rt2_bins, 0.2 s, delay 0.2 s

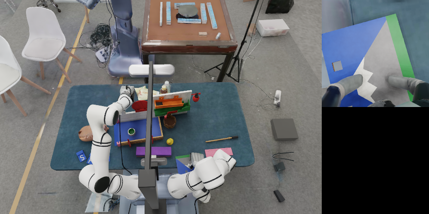R 183 -229 13, 5 35 -94, 99 -17 -1, 35, tips 1 93 127, -13 124 151, -15 79 83, -30 81 74, -49 81 77. L 538 133 262, -9 -38 -92, 99 9 -14, 17, tips 3 95 118, 26 113 143, 27 71 84, 38 80 72, 51 86 60. Camera -151 -24 1290, 52 -2 -85, -4 -100 0

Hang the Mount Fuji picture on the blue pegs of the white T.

0 126 127 141 136 132 122 171 128 128 128 128 128 128 128 128 128 128 128 128 128 128 128 128 128 128 128 128 128 197 128 128 128 128 128 128 128 128 128 128 128 128 128 128 128
